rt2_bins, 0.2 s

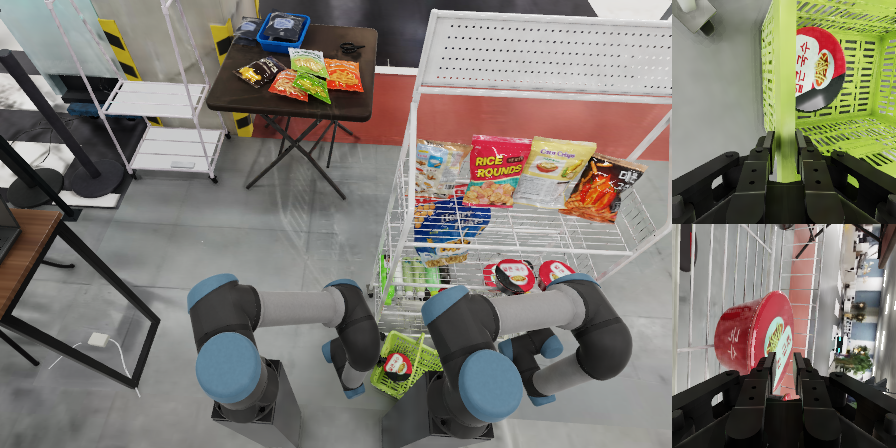R 505 -633 478, 92 18 -36, 35 8 93, 16. L 256 -135 188, -15 -35 -93, -36 -85 38, 17. Camera -165 48 1849, 56 2 -83, 6 -100 2

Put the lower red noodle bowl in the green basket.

0 119 128 126 127 129 126 250 128 128 128 128 128 128 254
